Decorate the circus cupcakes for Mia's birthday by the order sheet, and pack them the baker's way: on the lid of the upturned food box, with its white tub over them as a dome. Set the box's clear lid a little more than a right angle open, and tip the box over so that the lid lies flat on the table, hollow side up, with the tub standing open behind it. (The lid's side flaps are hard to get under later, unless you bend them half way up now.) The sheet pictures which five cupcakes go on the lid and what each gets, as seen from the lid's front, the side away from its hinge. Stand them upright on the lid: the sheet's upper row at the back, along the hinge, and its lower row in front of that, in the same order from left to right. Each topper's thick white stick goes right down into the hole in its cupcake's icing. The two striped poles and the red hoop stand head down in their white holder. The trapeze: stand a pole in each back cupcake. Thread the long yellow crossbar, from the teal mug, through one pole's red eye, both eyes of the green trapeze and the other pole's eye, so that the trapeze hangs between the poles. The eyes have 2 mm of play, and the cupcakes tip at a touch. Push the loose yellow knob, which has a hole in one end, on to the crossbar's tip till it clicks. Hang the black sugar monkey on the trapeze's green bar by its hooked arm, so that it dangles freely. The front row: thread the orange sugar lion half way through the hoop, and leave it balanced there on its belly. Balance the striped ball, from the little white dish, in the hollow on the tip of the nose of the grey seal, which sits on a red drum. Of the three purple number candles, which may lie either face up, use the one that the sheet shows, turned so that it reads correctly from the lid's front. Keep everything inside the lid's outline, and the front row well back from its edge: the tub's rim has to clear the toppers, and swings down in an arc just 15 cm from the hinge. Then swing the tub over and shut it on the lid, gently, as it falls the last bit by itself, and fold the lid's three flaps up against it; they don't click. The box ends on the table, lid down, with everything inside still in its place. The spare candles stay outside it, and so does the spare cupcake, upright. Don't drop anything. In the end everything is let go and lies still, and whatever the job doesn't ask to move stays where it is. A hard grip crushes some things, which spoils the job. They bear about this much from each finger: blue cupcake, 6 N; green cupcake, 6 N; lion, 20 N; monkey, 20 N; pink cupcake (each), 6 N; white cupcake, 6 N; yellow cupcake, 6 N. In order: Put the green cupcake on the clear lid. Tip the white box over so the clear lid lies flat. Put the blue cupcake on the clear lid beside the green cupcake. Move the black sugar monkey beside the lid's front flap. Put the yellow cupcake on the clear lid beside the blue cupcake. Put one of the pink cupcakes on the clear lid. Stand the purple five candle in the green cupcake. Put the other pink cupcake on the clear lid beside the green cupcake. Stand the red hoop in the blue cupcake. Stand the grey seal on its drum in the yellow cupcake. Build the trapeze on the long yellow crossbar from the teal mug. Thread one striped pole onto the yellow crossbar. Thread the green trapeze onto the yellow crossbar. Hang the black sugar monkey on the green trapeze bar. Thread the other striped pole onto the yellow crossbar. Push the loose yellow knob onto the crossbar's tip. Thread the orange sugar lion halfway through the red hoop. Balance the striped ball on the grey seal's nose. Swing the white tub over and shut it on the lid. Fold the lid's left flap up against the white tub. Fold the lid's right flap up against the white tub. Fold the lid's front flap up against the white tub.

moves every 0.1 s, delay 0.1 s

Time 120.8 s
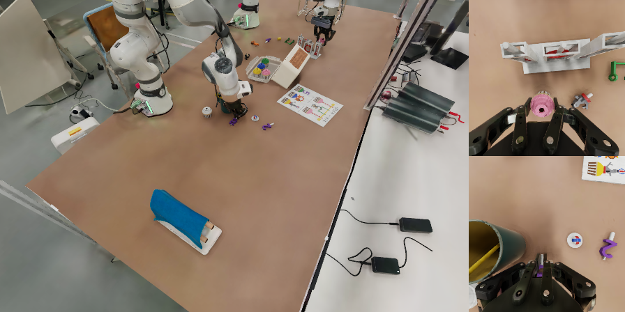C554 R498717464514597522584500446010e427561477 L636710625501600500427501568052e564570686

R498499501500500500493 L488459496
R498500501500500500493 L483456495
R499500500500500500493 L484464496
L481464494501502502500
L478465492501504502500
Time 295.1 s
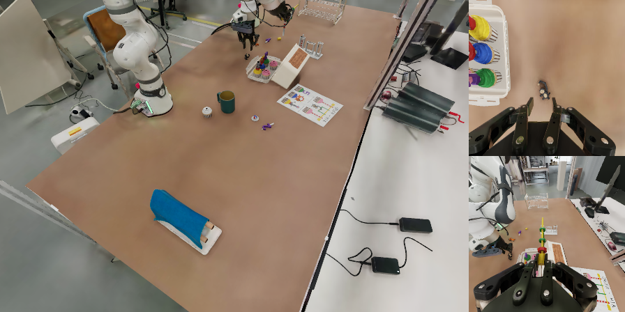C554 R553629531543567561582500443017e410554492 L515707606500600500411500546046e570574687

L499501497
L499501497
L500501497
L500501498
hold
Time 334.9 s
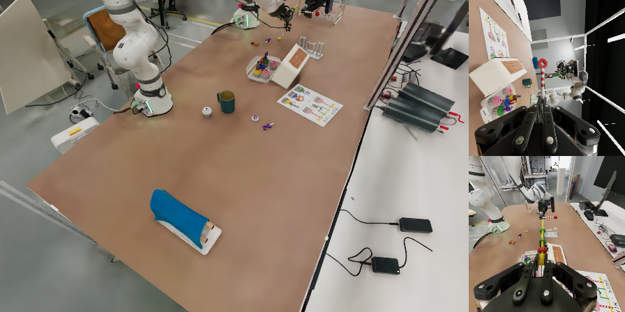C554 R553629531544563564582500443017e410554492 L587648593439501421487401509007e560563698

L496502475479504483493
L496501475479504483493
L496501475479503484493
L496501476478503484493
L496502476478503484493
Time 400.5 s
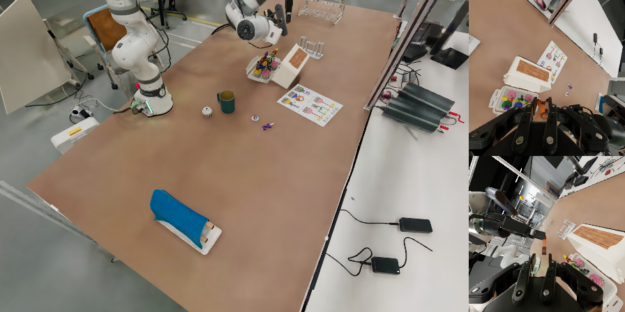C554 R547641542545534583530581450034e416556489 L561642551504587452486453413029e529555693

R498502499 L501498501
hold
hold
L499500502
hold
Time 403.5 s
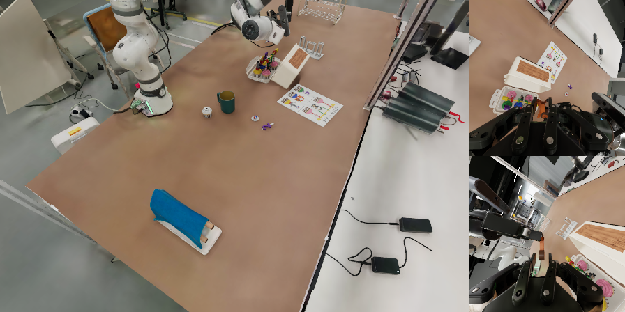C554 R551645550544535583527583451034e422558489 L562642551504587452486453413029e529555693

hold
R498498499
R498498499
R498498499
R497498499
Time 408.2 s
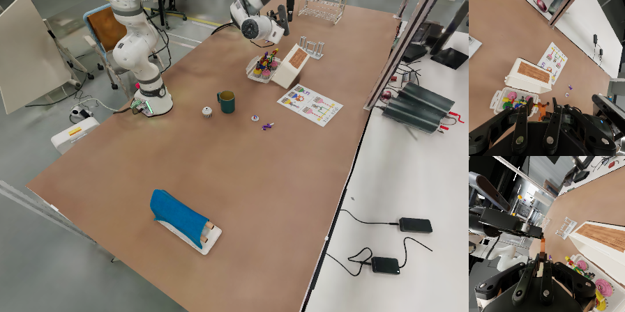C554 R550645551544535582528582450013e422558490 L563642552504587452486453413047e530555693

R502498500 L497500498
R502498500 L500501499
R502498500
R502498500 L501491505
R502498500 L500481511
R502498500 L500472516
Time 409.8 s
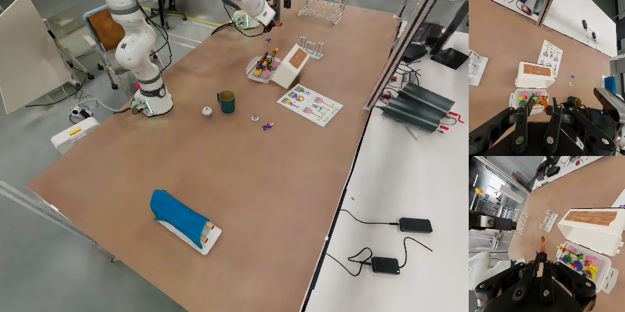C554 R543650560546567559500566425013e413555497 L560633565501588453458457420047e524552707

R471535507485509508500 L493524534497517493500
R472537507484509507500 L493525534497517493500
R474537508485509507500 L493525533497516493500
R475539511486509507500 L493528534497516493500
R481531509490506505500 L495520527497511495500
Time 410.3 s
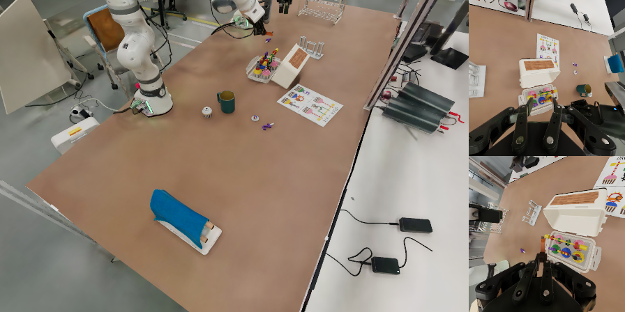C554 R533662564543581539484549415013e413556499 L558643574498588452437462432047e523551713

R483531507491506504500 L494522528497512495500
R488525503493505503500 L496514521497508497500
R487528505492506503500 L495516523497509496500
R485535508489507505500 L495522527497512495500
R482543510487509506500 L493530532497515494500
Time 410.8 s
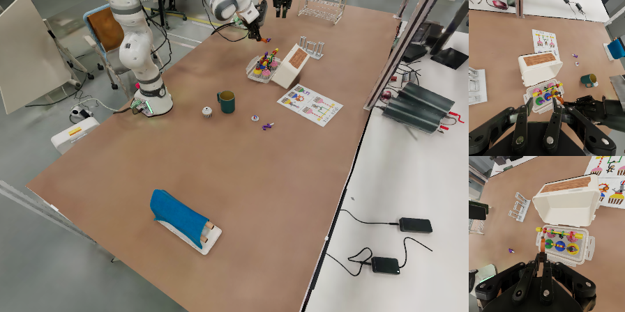C554 R528671567540588526474538411013e417557500 L556650581496588452426465442047e523551716

R482544510487509507500 L493532534497515494500
R487544510486509508500 L493535536496516493500
R492544508484509508500 L493536536496517493500
R496541507485509507500 L493534534496516493500e502500513
R501541505484509506500 L493535535496516492500e504500510
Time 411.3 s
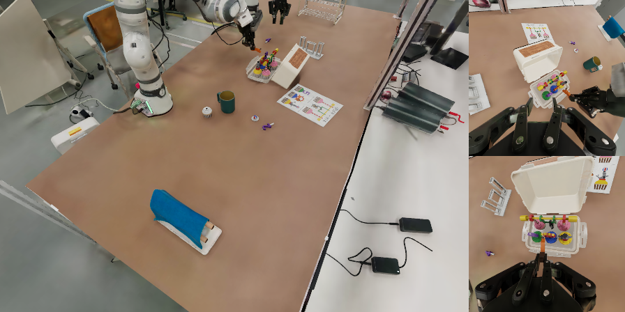C554 R521686570534594507461521410013e423560505 L554663590493587451413470460047e524551718

R503542503483510506500 L493536535496517492500
R505539501484509505500 L494533532496516492500
R506528502488506503500 L494536533496516492500
R507517502493502502500 L494538532497517491500
R506508499495500500500 L495535529497515492500
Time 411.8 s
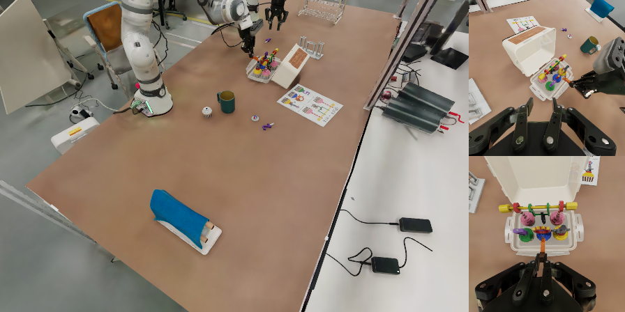C554 R520699571527596489450504413013e432567512 L552676599489585449405477481047e527551718

R504503497496500500500 L496538529498517491500
R502501497496499500500 L497539529498518490500
R500501498497499500500 L499534525498515491500
R500502499 L499532523498515491500e497501478
R499502499 L500529519498514491500e494501478
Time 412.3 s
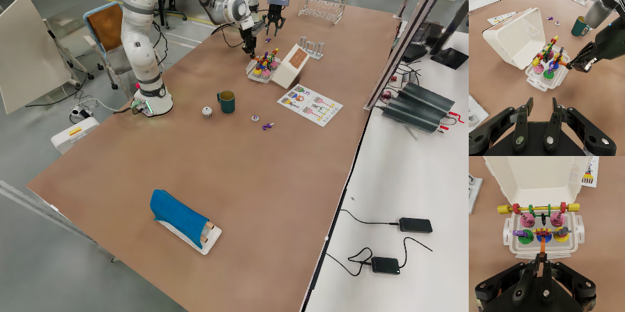C554 R521700571527595486450502413013e433568514 L549688608486584448401485502047e531552713

R500502499 L500526515498513492500
L500522511499511494500
L501519508499510495500
L501516507499509496500
L501514507498508497500
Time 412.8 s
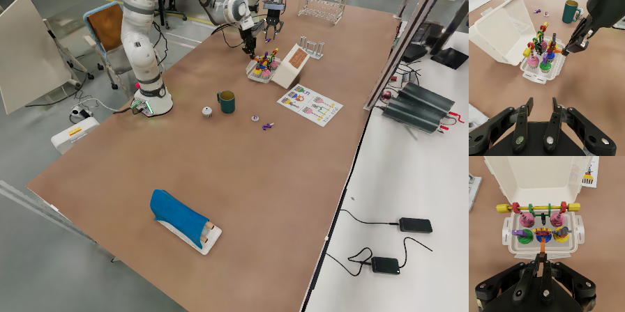C554 R521700571527595486451501413013e434568514 L549695613486585449402495518047e530552707

L501513507498507498500
L501513507498506498500
L502512507498506498500
L502511507499505498500
L502509505499503499500
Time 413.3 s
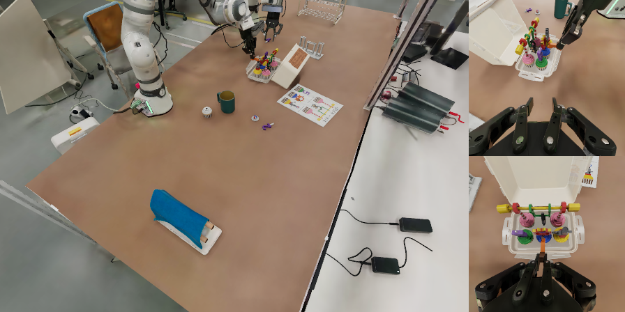C554 R521700571527595486451501413013e434568514 L548699614484584448404499528047e529553704

L502506504
L502504503
L503503503
L503503504
L502503504
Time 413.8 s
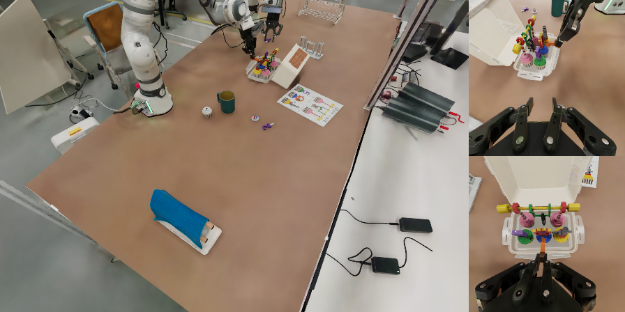C554 R521700571527595486451501413013e434568514 L548700615484584449405501530047e529553702

L502503504
L501502503
L500502503
L499501502
L498500502
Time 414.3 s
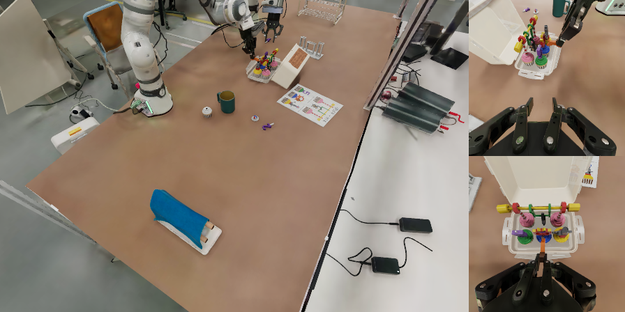C554 R521700571527595486451501413013e434568514 L549701615484584448404500529047e529553702

L498500502
L498500502
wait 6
R500499500499499501500
R501499499499498502500
R502498498498497504500
R503498498498496505500
R502498499498497505500
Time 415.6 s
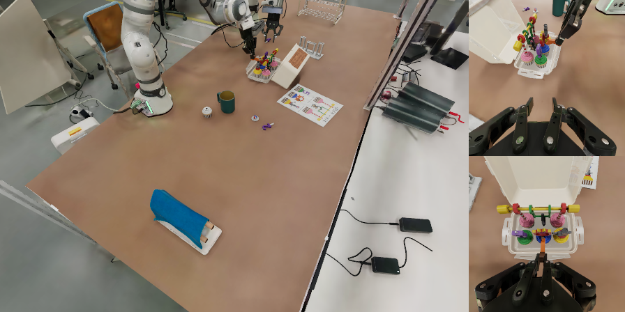C554 R522700570526595485451500413013e434568514 L549701616484584448404500529047e529553702

R501500501499498504500
R500502502500498504500
R501503502500498504500
R503504501501499504500
R504504500501499503500
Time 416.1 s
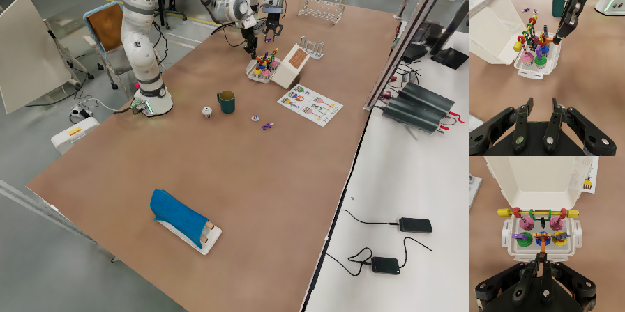C554 R523699569526595484452498412013e434568514 L549701616484584448404500529047e529553702

R505505500501499503500
R505505500501499503500
R506505501501498503500
R507505501501498503500
R505505502501498503500
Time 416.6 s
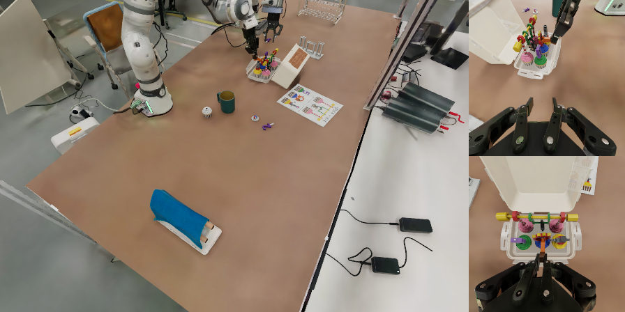C554 R525699567525595483452497412013e435569513 L549701616484584448404500530047e529553703

R503504503501499503500
R501504504501499503500
R500504504501499503500
R500504504501499503500
R499504504501499503500
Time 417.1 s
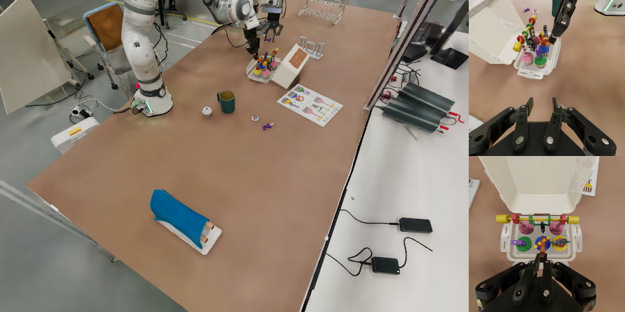C554 R526699567525595484452497412013e436569513 L549701616484584448404500530047e529553703

R500504504501499503500
R500503503
R500501502
R499500501
hold
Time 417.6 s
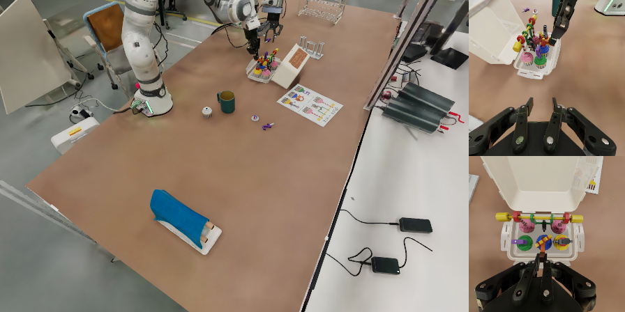C554 R526700568523596485453497412013e437570513 L548701616484584448404500530047e529553703

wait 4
R500500497499497498500
R500500495499494496500
R501501494498491495500
R501501493498489493500
R501501492499488493500
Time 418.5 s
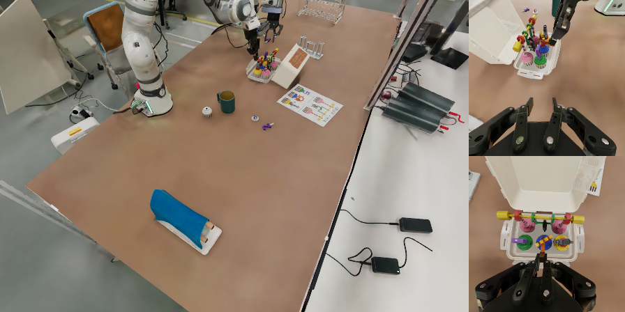C554 R526700568524596484457496410013e437570513 L548701616484584448404500530047e529553703

R501500491500487494500
R501498491501487495500
R500496491501486496500
R500495491501485496500
R500495491501485496500
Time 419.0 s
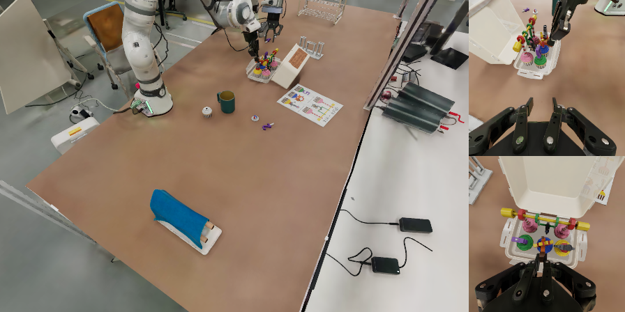C554 R528702566529595487469497405013e437570512 L549701616484584448404500530047e529553703

R499495492501485496500
R499495492501485496500
R498495493501485497500
R498495494501486497500
R497496495501486497500
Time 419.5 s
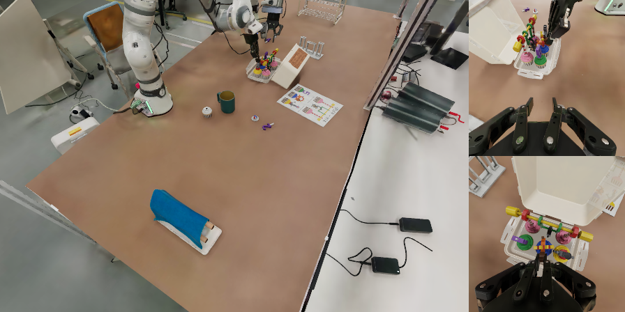C554 R529702564531595492485497401013e437569510 L549701616484584448404500530047e529553703

R497496496502486497500
R496497496502487497500
R496497496501488497500
R496498497501490497500
R496498498501491498500
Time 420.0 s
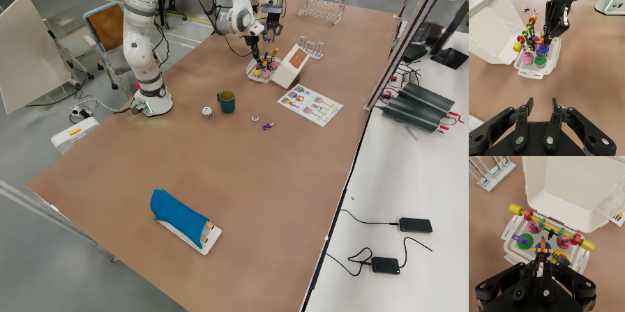C554 R530703563532595497498498400013e438569508 L549701616484584448404500530047e529553702

R496497500501493498500
R496497500501495498500
R495497500502497498500
R495497501502497498500
R495497500502497498500
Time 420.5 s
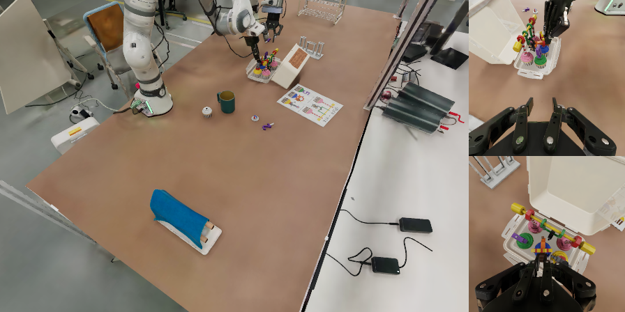C554 R530703563533595498502498400013e438569507 L549701616484584448404500530047e529553702

R495497499501498498500
R496497498
R497497498
R499497499
R501498499
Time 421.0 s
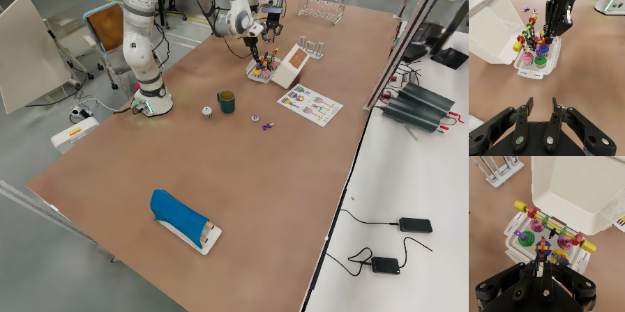C554 R529702563534594501506499400013e437568507 L549701616484584448404500530047e529553702

hold
hold
R501502500
R501502500
R501502500
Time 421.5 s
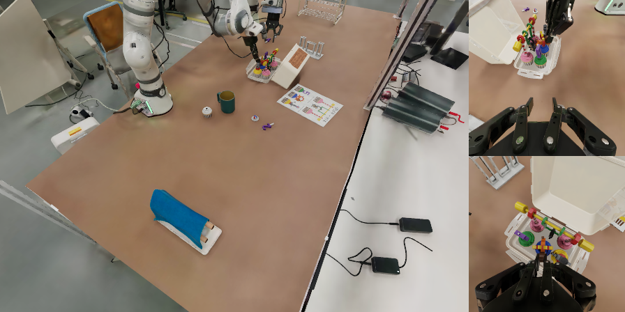C554 R529702563534594501505499400013e437568506 L549701616484584448404500530047e529553702

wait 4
R500501501
R501502501
R501503501
R501504502
R502505502
R502504502
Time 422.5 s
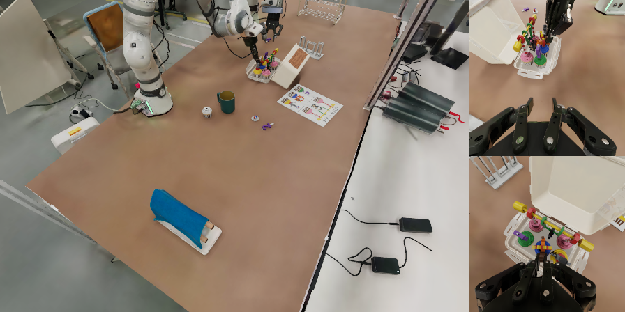C554 R529702562534594500504499400013e437568507 L549701616484584448404500530047e529553702

R503502502
R503501502
R503501502
R503501502
R503501502
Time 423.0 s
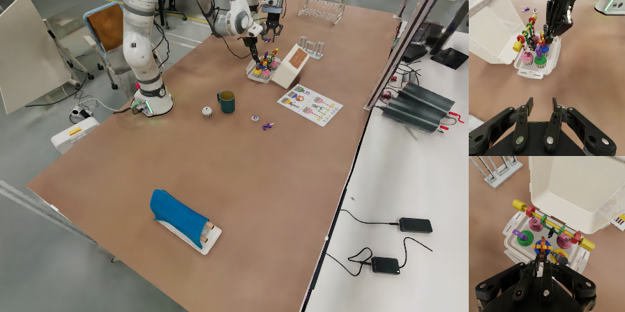C554 R529703562534594500504498400013e437568507 L549701616484584448404500530047e529553702

R503501502
R503501502
R502500502
hold
hold
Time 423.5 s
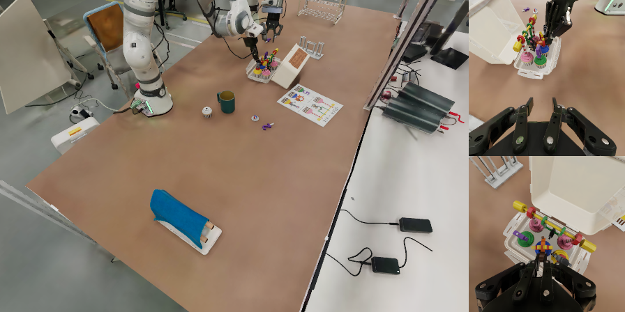C554 R529703563534594500504499400013e437569507 L549701616484584448404500530047e529553702

hold
hold
hold
R500500500500500500507
R500500500500500500507
R500500500500500500506
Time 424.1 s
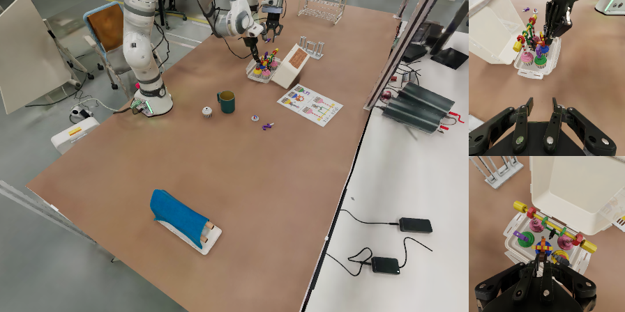C554 R529703563534594500504499400017e438569507 L549701616484584448404500530047e529553702

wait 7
R498495500
R497491500
R495487499
R493482499
R489476499
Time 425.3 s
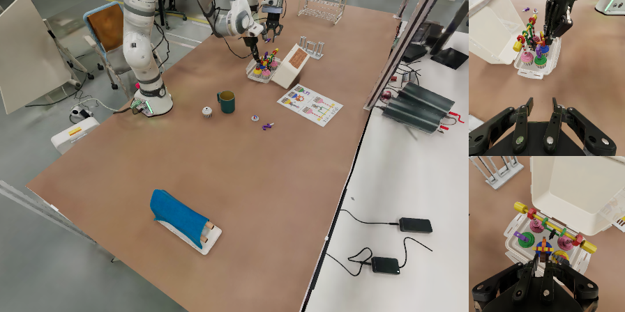C554 R530702563535594500504499400021e437568507 L549701616484584448404500529047e529553702

R486471498
R480464489500502503500
R475459479500503505500
R474463463499505506500
R474468450499506507500
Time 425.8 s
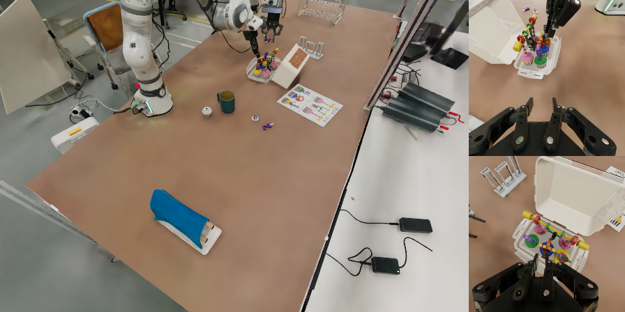C554 R529693564535594503501502400021e432565505 L549701616484584448404500529047e529553702

R474475443499507508500
R476483454499504507500
R477488454499504507500
R478491454500503507500
R478492449500504507500
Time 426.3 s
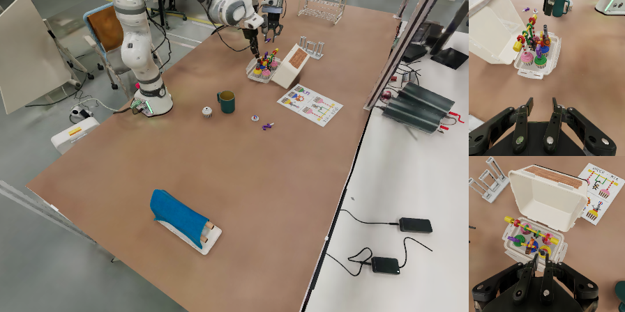C554 R526686549530595501492504400021e423559500 L549701616484584448404500529047e529553702

R480493458500503506500
R481494457500503506500
R481495456500503506500
R481496450500503506500
R483496459500502505500
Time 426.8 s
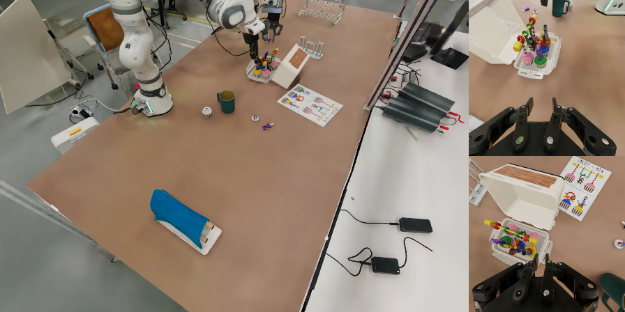C554 R525685534525597501485505401021e418557497 L549701616484584448404500529047e529553702

R483497457500502505500
R483498456500503506500
R483499451500503507500
R484499460500502506500
R485500460501502505511
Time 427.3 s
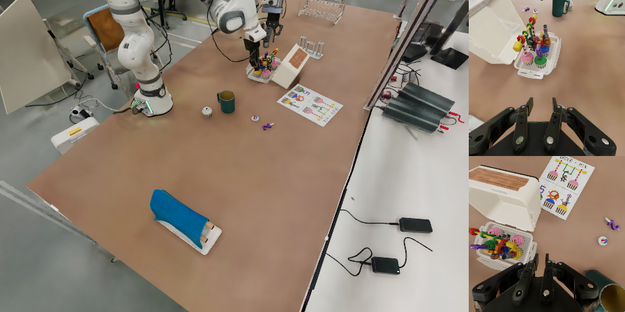C554 R524686518521598500479504402021e416556494 L549701616484584448404500529047e529553702

R484501459501502505511
R484502454501503506510
R484501463501502505500
R485502463501502506500
R485504463502502506500
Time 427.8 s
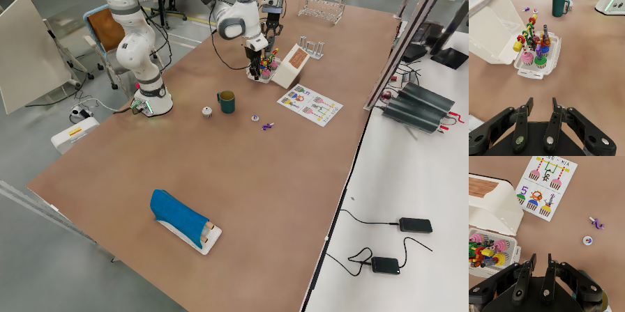C554 R524688503518598499473504404032e416556491 L549701616484584448404500529047e529553702

R486506458502503506500
R488505466502502505500
R488508465502502506500
R489512465503503506500
R490514461503503507500
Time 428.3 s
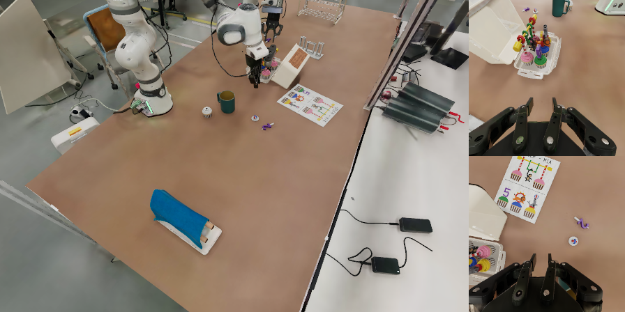C554 R522690488515599498468503405032e417556489 L549701616484584448404500529047e529553702

R492512469503502506500
R495514469503503506500
R496516468503503506500
R497517466503504507500
R497515471503503506500
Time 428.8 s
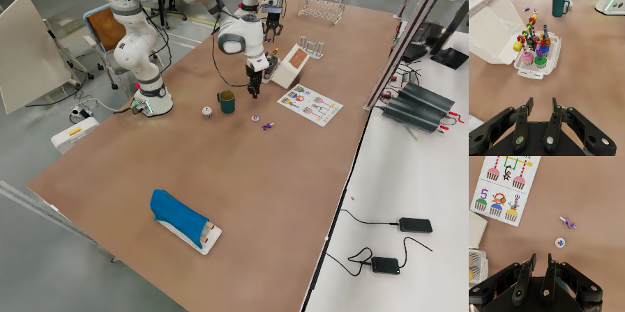C554 R521695475510599497461501408032e421558485 L549701616484584448404500529047e529553702

R497516476503503506500
R497516482503502506500
R497515485503502506500
R497513487503502506500
R497511489503501505500
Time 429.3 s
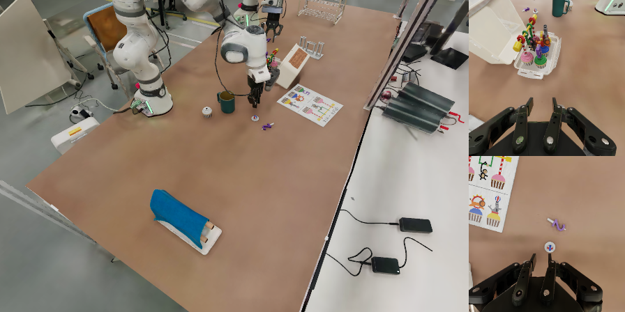C554 R521701465506600497456500410032e427560482 L549701616484584448404500529047e529553702

R497509491503501505500
R496507493503501504500
R496506494503500504500
R496506495503500504500
R495506495503501504500
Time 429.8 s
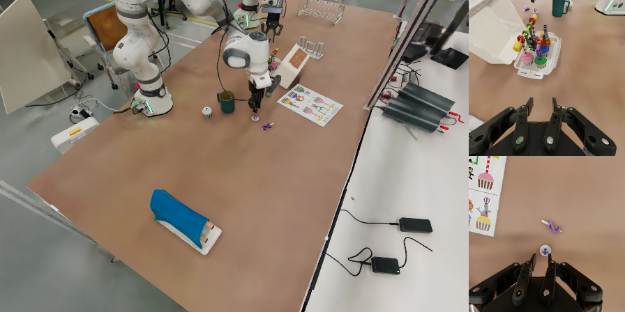C554 R521704461503600498453499412032e430562480 L549701616484584448404500529047e529553702

R496504497503500504500
R496502499503500503500
R496501501502499503500
R495500502502499503500
R495499502502499503500
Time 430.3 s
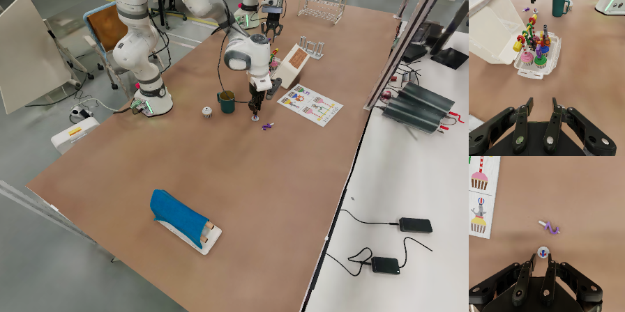C554 R521706460502600498452499412032e432563479 L549701616484584448404500529047e529553702

R495499502502499503500
R496499502502499502500
R498499501
R498499501
R499500502
